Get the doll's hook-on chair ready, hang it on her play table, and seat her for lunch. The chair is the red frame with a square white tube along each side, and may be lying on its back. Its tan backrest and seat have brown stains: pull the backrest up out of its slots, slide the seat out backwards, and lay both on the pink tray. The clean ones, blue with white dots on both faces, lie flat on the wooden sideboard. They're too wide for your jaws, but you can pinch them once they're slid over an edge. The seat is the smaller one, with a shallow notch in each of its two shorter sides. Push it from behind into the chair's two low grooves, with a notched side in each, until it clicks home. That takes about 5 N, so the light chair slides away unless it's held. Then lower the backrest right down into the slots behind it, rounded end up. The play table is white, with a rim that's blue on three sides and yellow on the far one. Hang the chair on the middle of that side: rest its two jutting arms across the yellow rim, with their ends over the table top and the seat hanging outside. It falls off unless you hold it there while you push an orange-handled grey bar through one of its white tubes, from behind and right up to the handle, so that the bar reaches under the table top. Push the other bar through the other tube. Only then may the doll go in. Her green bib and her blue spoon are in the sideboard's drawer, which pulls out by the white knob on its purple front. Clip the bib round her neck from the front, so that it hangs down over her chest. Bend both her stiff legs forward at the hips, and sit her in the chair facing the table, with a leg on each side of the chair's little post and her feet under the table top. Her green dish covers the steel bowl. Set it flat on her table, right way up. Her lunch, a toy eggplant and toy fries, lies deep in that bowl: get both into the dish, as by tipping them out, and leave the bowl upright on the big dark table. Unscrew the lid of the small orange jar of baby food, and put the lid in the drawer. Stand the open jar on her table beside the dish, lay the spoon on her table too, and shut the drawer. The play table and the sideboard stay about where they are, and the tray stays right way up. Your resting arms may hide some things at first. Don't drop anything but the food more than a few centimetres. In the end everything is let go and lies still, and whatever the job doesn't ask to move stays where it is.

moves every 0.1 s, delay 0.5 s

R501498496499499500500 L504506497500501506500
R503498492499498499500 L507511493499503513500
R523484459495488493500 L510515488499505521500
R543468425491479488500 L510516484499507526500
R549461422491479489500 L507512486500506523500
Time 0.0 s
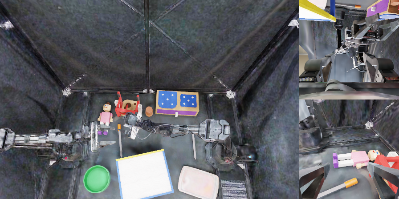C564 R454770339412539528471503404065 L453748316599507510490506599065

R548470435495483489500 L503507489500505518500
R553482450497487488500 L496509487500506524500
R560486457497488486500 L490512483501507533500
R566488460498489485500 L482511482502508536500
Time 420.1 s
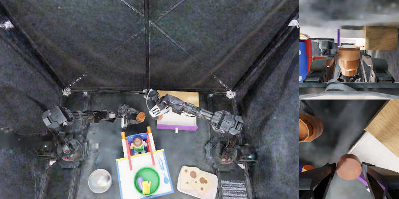C564 R511778353486599499418488444043 L484785354594533502497501600050

R506526502 L480482437500510499490
R504530503 L486486431500512499490
R502535503 L492492430499513500490
R502536503 L496495432499513501490
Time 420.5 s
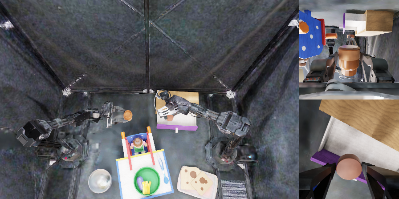C564 R529784353500600498407499463043 L465764347597523502498501600051

R502532503 L502500436499513501490
R503529502 L507504439499513502490
R502523502 L512507440498513503490
R502519501 L515508439499513503490
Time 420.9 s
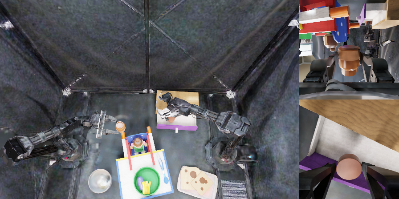C564 R531792353501600498406500466043 L457755325597519489511500599051

R503514501 L519507436499514503490
R503509502 L521504434498514503490
R503507501 L520503439498513503490
R502506501 L519503445499511503490
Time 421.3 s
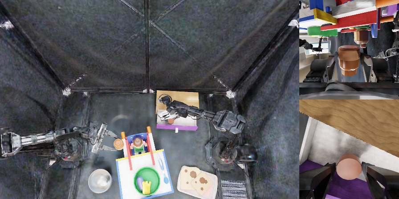C564 R531801354501600498406500466043 L458752301594518471530499595051

R503506501 L516507457500509503490
R502506501 L513510466500507502490
R503506501 L510515481500504501490
R502506502 L506518491
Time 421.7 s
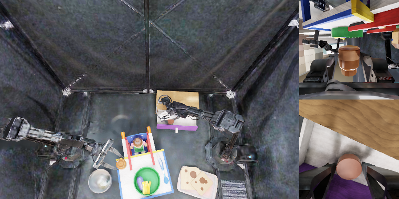C564 R531803354501600498406500466043 L462754279587520455546499589051

R503506501 L504515498
R502506502 L502515500
R503506502 L500514501
R503506501 L499511502
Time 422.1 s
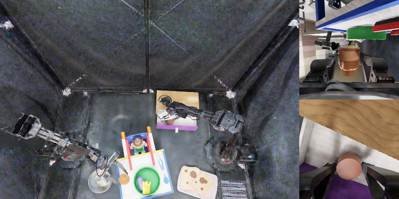C564 R531804354501600498406500466043 L466756261579522443559500581051

R502506502 L499510501
R502506502 L499508501
R503506501 L499509501
R503506502 L499508501
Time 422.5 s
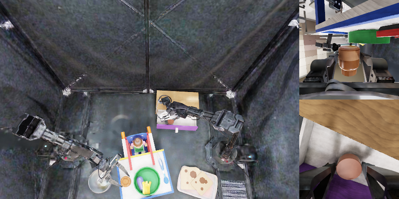C564 R531804354501600498406500466043 L467759259579520442559500581051

R502506502 L499508501
R502506502 L498510501
R502506502 L499508501
R502506502 L499508501
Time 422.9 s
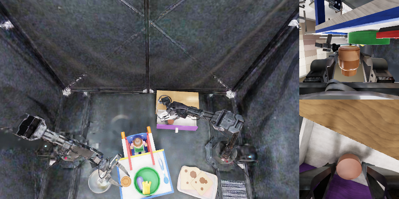C564 R531804354501600498406500466043 L468759259579520442559500581051

R502506502 L499508501
R503506501 L498509501
R502504501 L499509501
R502503501 L499508501
R501502500 L499508501
R501502500 L499508501
R501502500 L499508501
R501502501 L499508501
L498507500
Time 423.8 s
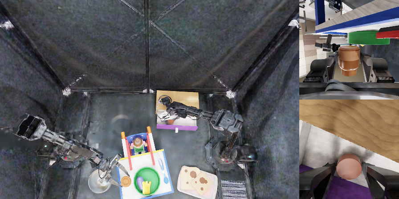C564 R532805354501600498406500466043 L468759259579520442559500581051

R501502501 L499505500
R501502501 L499502501
L499502501
L500502501
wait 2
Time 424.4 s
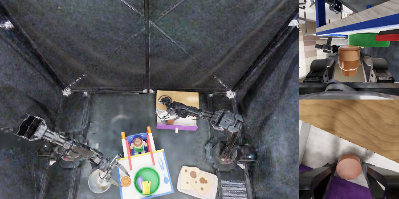C564 R532805354501600498406500466043 L467761259579521442559500581051

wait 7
R500501500 L501506500
R500503499 L502512501
R500503499500500500514 L502515501
R500502500500500499512 L502513501
R500501499500500500510 L502511502
L501510502
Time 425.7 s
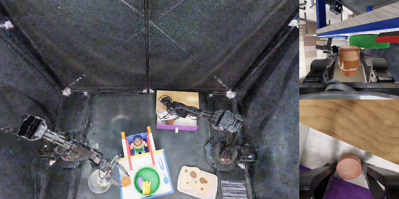C564 R532805354501600498406500467043 L467762259579522442559500581051

R500486499 L501505502
R499470500 L501502502
R498456500502500500500 L501500502
R495447501503501502500 L501501502
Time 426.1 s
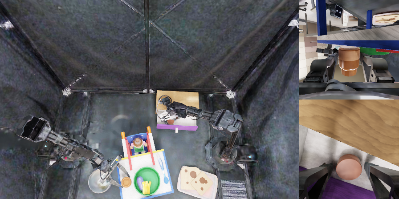C564 R532806354501600498406501467054 L467766259578522442560500580051

R495445492509506500465 L501500502
R494445483515510498465
R493455471522514499464
R493466465526516500482 L501501502
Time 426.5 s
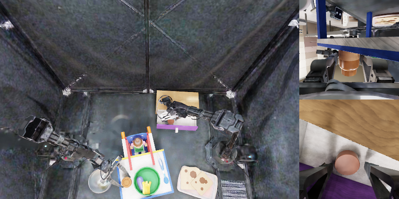C564 R533802353503600496406502467054 L467768259578522442560500580051

R496489465527515504494 L500501502
R498508467526513507500
R498521474522509508500
R498527480519506508500
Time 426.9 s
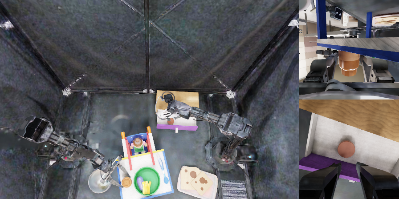C564 R533786350507600507402508480018 L467768259578522442560500580051

R498529489512502505500 L501499502
R499532495507500501500
R500528500504499500500
R501524501
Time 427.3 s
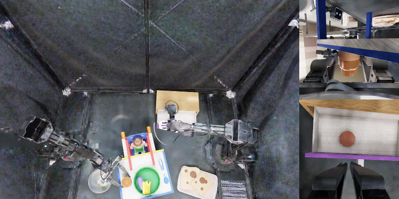C564 R531785338509593535400507505002 L467768259578522442560500580051

R500517500
R500514499
R500508499
R501504499
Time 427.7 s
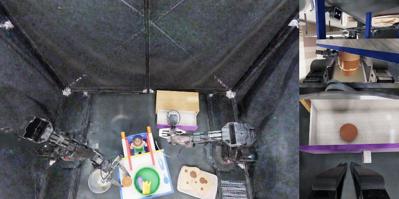C564 R530795335505588547401500511002 L468768259579522442559500581051

hold
hold
R501501510 L500499499499500500514
R501501521 L500499499499500500510
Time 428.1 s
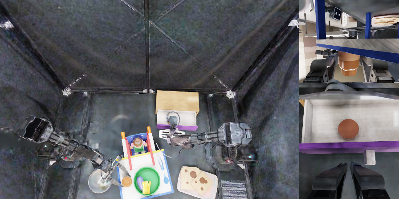C564 R530801335505587548401500511002 L468768259579522442559500581051

R503501531 L500500500500500500508
R503501535
R502500535 L490496506
R502499536 L481492513
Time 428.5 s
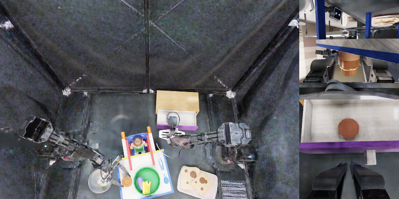C564 R530801335505587549401500511002 L468768259579522442559500581051

R500498537 L476489519
R500498537 L474488519
R499497537 L478481516
R499497536 L482474512
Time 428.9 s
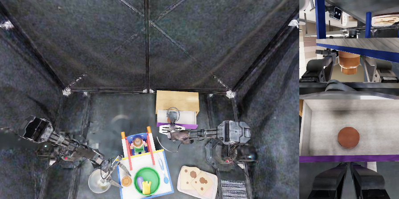C564 R531802344505587549400500510002 L467768260579521442559500581060

R499498531 L489476508
R499497527 L494479506
R499498521 L499483503
R498497518 L501485503
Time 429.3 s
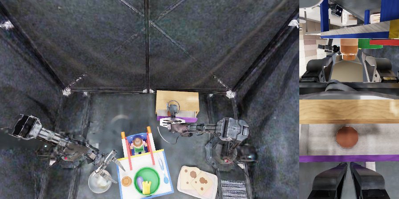C564 R533802355505587548400501510002 L460762265579520442559502581060

R498497512 L502490501
R498497508 L504495501
R497496506 L504497501
R497496505 L504498501
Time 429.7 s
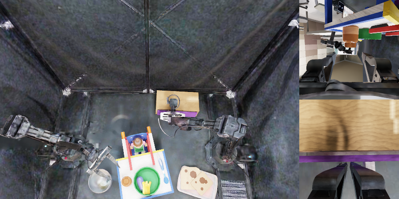C564 R533802364506587548400501510002 L455755268578521442559502580060

R498497505 L505497501
R498496505 L505497500
R498496505 L504496500
R497496505 L504497500
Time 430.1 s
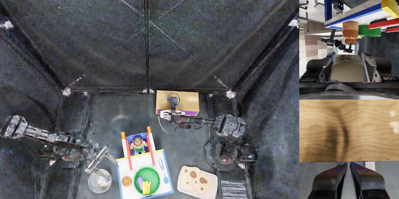C564 R534802367506587548401501510002 L454752269578522442560500580060

R497496505 L504497500
R497496505 L504497500
R497496505 L505498500
R497496505 L505498500
R498496505 L504497500
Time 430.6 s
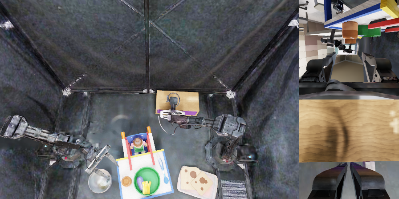C564 R534803367506587548401501510002 L454752269578522442560500580060

R498497505 L504497500
R498496505 L504498500
R498497504 L505498500
R499497505 L505498500
R499497504 L505498500
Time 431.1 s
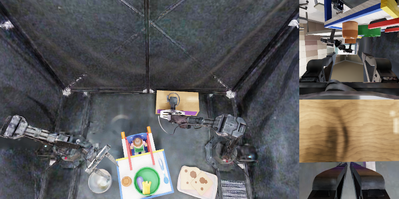C564 R534802367506587548401501510002 L454752269578522442559500580060

R499497505 L504498500
R498496504 L504498500
R499497505 L504498500
R499497505 L503499500
R499497505 L503500500
R499497504 L503500500
R499497504 L503500500
R498491492 L503500500
R497485480 L503500500
R499471469 L503500500
R501463461 L503499500
R509452462499500500529 L503500500
R514446465499500500529 L503499500
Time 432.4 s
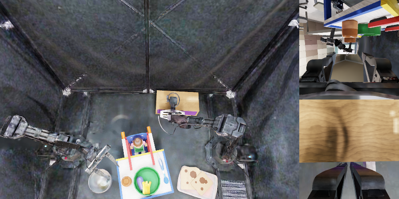C564 R534802367506587548401501510002 L454751269579521442559500580060

R514449471499500500540 L503501500
R510455475500500501533 L503500500
R508466480499500501523 L503499500
R506474484499499500509 L503500500
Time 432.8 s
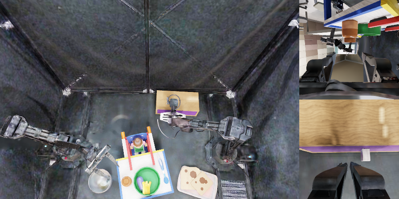C564 R533794360505587550400500510002 L454751269579521442559500580060

R503482488 L503499500
R502486489 L503500500
R500492492 L503500500
R499496494 L503500500
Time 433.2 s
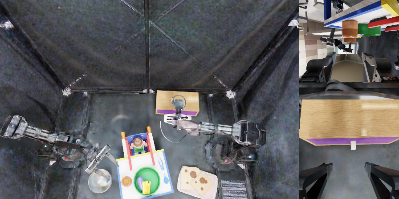C564 R537778351506587549401501511056 L454751269579521442559500580060

R498498495 L503500500
R499498496 L503500500
R499498495
R499498496
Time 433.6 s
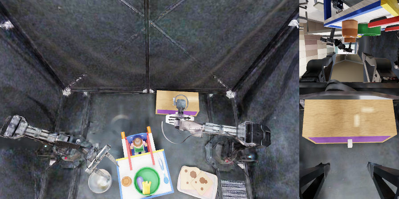C564 R539771347507587549401501511064 L454751269579521442559500580060

R498499495
R498499495
R498499496
R499499495
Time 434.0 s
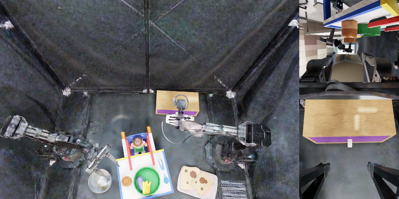C564 R539770347507587549401501511064 L455751269579521442559500581060

R499499495
R498499495
R498499496
R499499496
R498499496
R498499495
R499499495
R498499495
R498499495
R498499495
R498499496
R498499495
R499499496
R500499497
R499499497
R499499497
R500500498
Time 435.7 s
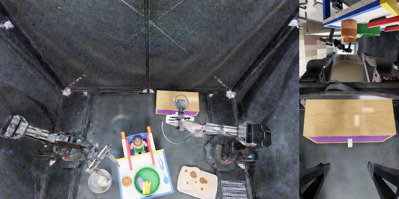C564 R539770347506587548401501511064 L455751269579522442559500581060

R499499498
R499499497
R499500497
R499499497
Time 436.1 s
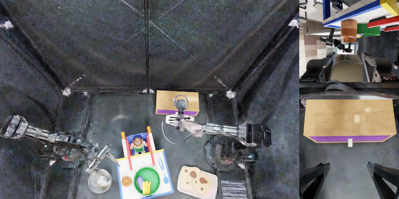C564 R539769347506587548401501510064 L455751269579522442559500581060

R499499497
R499500497
R499499498
R499499497
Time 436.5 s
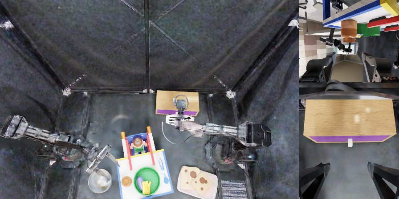C564 R539769347506587548401501510064 L455751269579522442559500581060

R499500497
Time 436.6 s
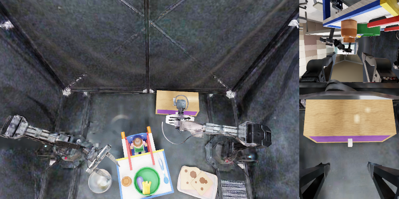C564 R539769347506587548401501510064 L455751269579522442559500581060

done
